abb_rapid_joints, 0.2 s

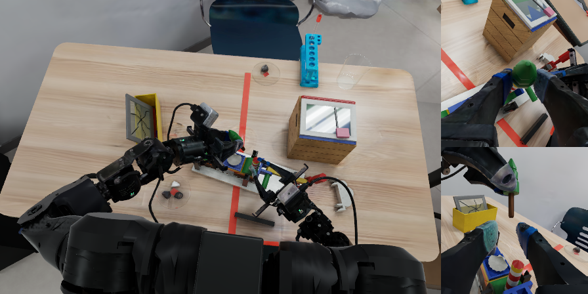R joints -1 33 -47 71 8 1 56, 246 -27 177, 61 76 20, 73 -64 22, 19. L joints -16 -48 45 104 -68 -11 21, 285 24 206, 45 -80 -40, -68 -60 43, 22. Camera -6 22 863, 38 5 -92, 13 -99 0
T_ROB_R: MoveAbsJ [-0.8,32.7,-46.9,70.7,7.6,0.5,55.6], vmax, fine, tool0;
T_ROB_R: g_MoveTo 19.3;
T_ROB_L: MoveAbsJ [-16.5,-47.6,45.3,104.4,-68.1,-11.3,21.3], vmax, fine, tool0;
T_ROB_L: g_MoveTo 21.5;

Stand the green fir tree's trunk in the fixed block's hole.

T_ROB_R: MoveAbsJ [-1.4,32.7,-46.4,71.1,7.8,-0.4,55.3], vmax, fine, tool0;
T_ROB_R: g_MoveTo 19.8;
T_ROB_L: g_MoveTo 0.0;
